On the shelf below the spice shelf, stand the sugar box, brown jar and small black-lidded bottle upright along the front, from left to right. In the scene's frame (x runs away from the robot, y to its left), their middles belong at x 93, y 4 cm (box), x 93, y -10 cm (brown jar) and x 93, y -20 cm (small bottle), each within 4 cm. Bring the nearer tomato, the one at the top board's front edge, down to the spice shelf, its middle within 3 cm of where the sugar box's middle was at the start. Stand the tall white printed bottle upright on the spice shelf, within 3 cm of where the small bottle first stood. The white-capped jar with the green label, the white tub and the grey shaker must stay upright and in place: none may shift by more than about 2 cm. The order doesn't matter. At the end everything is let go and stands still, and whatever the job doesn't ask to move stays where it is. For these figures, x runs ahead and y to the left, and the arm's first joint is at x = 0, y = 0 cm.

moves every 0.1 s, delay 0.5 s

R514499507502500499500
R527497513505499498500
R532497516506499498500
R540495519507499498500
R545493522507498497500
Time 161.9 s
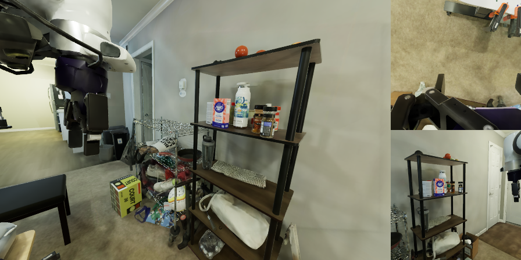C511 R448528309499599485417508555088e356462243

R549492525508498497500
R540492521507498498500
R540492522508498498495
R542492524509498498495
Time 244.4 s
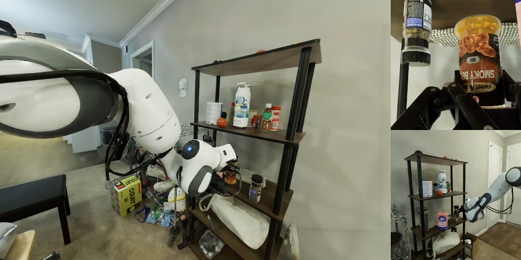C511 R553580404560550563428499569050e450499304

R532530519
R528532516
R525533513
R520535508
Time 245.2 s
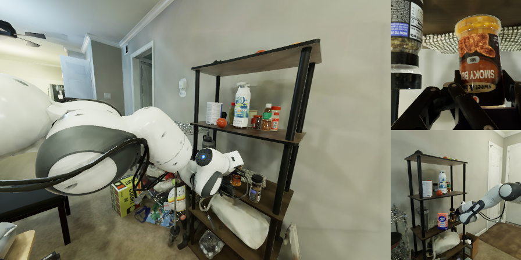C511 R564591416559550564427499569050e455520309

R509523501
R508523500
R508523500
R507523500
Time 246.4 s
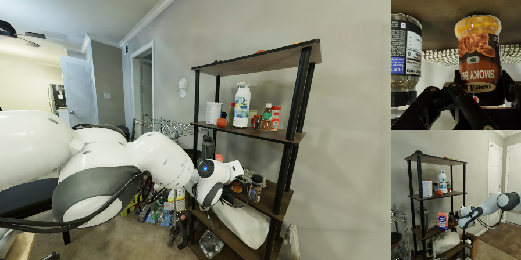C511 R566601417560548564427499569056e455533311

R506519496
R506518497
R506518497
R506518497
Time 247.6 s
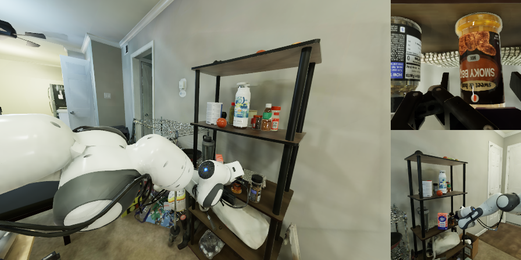C511 R566603417559549564427499569077e455534311

R506507498
R506508498
R506508498
R506508498
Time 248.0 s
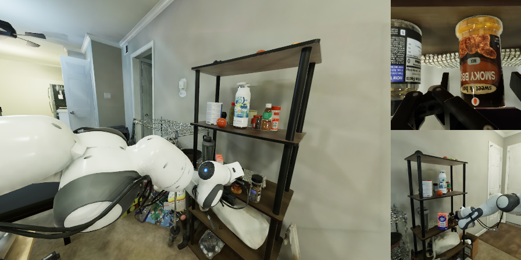C511 R567603417560549564427499569077e455535311

R506507498
R506507498
R506506499
R505504499
R505503499
R505503499
R505502499
R505503498
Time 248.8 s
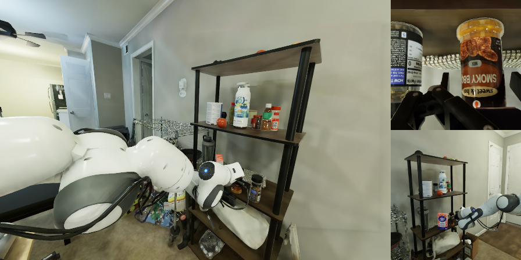C511 R567604417559549563427499569077e455535311

R505503498
R505503498
R505503498
R505503498
R504503498
R503502499
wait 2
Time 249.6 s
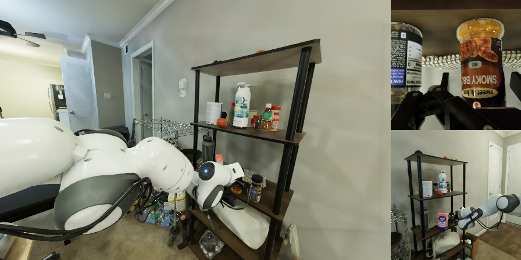C511 R567604417560549563427499569077e455536311

hold
hold
hold
hold
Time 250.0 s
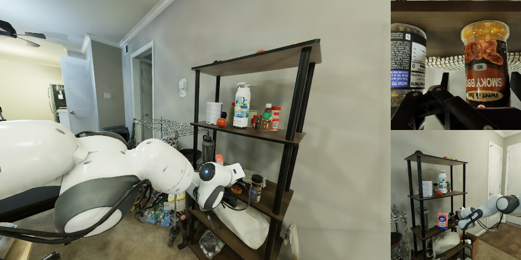C511 R568605417560549563428500569077e455537312

hold
R496499497
R492497495500500502500
R488495492499500502500
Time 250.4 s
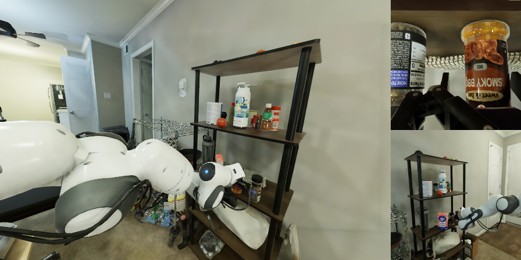C511 R568605417560549563428501569077e455537312

R484492489499500503500
R480489486498500504500
R477487482498501505500
R475485478496501506500
R473485474495501508500
R470483471494501509500
R468482468494502510500
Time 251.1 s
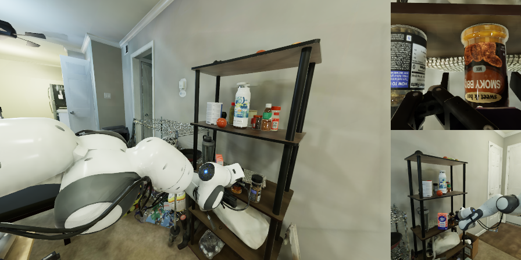C511 R567605416560550562427502568077e455534312

R465478466493502510500
R463475465493502510500
R462462468494503509500
R462452472496504507500
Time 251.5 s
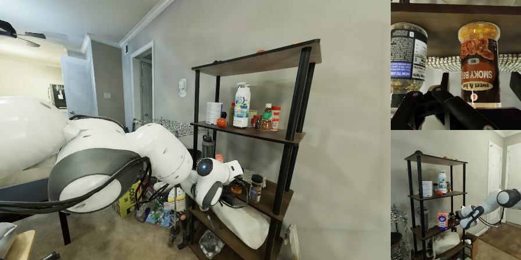C511 R563601413558554561427502568077e454523310

R465438479499504504505
R466429486501505501505
R468425490503505499507
R469424493504505498500
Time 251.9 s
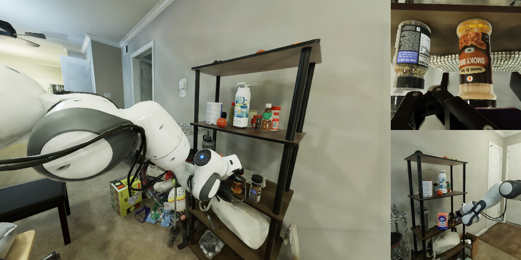C511 R558594408556560558427502568077e452509309

R471424493505504497500
R473424492506504497500
R474424491507504496500
R475425492507504496500
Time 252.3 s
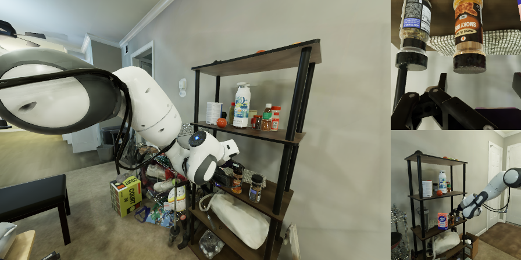C511 R554574408558558557429502570082e445493307

R475426493507503495500
R475426494507503495500
R476427494508502495500
R477428494508502495500
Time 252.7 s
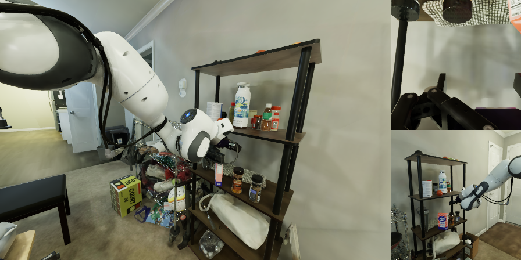C511 R549550411563551559431502572084e435482307

R486443498507502496500
R495457502505502497500
R505476507503501499500
R513488511
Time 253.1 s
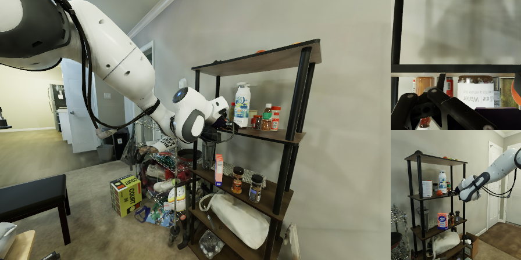C511 R546525414567541562432502573084e427474306

R518496512
R520500514501501500500
R516503511
R516504510
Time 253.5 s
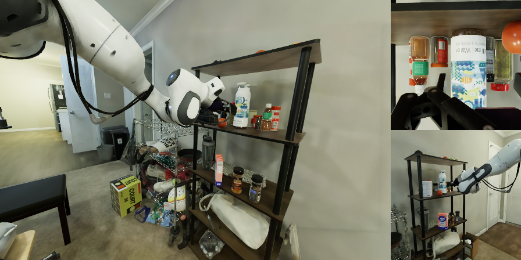C511 R543508416569534564432501573084e423470305

R514504510
R512503508
R511503507
R510503506
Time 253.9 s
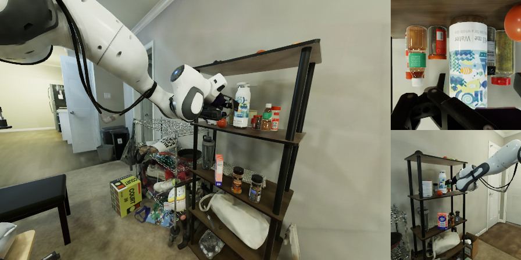C511 R547505420569533564432501573084e424473307

R510503505
R508503503
R509503503
R509504504
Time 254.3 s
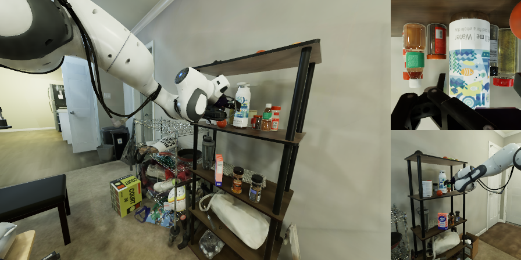C511 R550506423569533564432502573084e427476310

R509504503
R507504502
R505504500
R504504499
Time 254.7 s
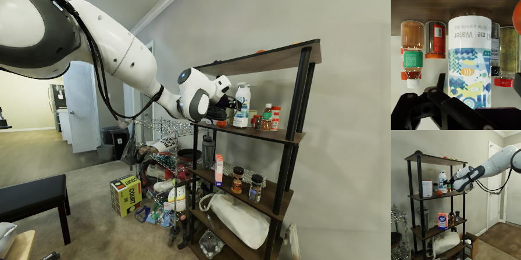C511 R552505424570533564432502573084e428478311

R503504498
R502504497
R502504497
R502504497
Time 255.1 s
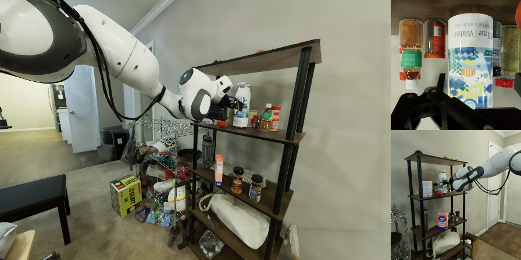C511 R554505426570533564432502573084e429480312

R502504497
R502505497
R502505497
R501504497
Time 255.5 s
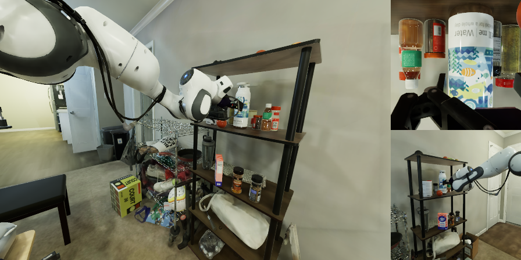C511 R554505426570533564432502573084e430480312

R501503497
R501503497
R501503497
R501503497
R501503498
R500502498
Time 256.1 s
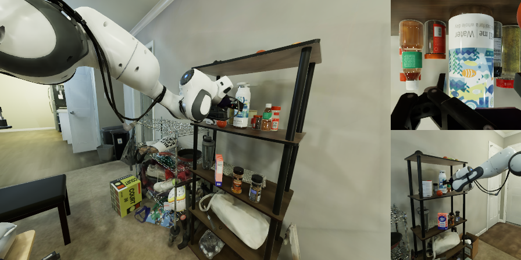C511 R554506426570533564432501573084e430480312

R500502499
hold
hold
hold
hold
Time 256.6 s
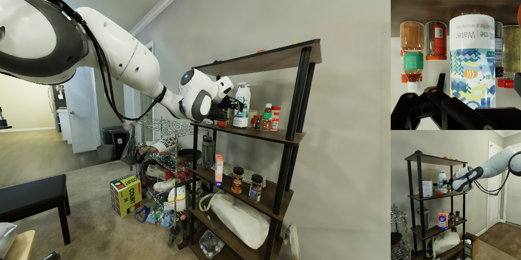C511 R554506426570533564433500574084e430480312

R506500505
R512500510
R517499515
R521499518
R522499519
R522500519
R521500518
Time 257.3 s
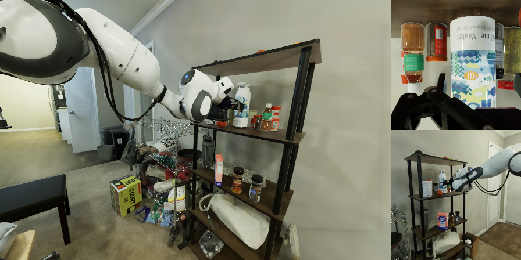C511 R555507426569534563433500574084e431482313

R520500517
R519500516
R518500515
R516499513
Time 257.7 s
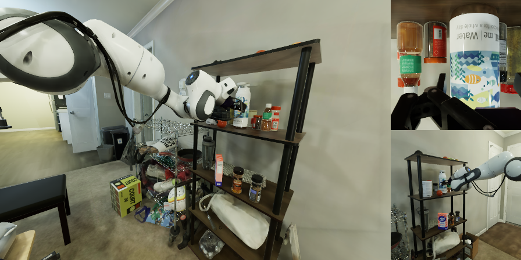C511 R560507430569535563432500574084e434487316

R515499511
R513498510
R512498509
R511497507
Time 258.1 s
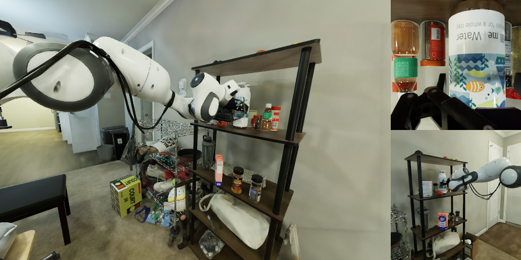C511 R564509434569535563432500574084e437495319

R510497506
R508497504
R506497503
R505497501
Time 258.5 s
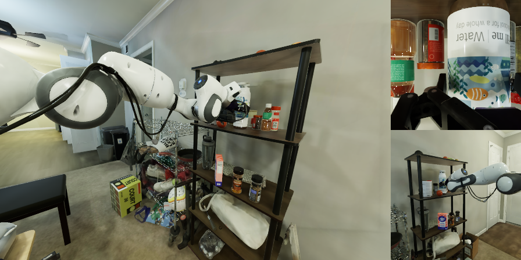C511 R566510437569535563432500574084e440503322

R504497500
R503497499
R503497499
R503497499
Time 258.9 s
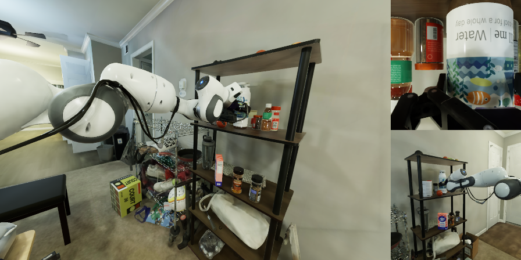C511 R568510439569535563432501574084e442509323

R503498499
R503498499
R503499499
R503499498
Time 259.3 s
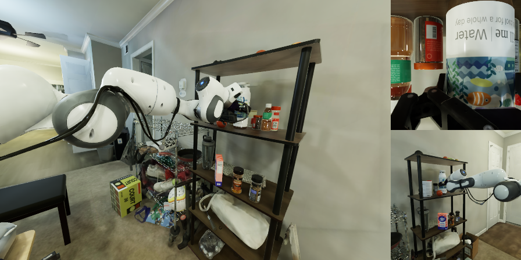C511 R568510439569534564432501574084e442511323

R502499498
R502498498
R502498498
R502498498
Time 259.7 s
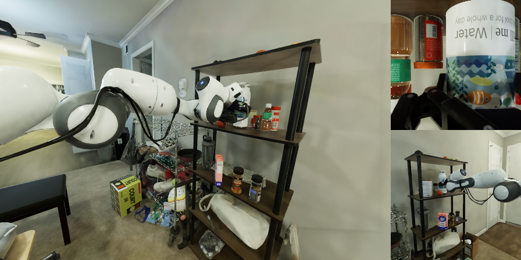C511 R568509439569534564432501574084e442511323

R502498498
R502498498
R502498498
R502498498501500500460
R502498498501500500460
R502499499501500500460
R501499500501500500460
R501499500501500500460
R501499500501500500460
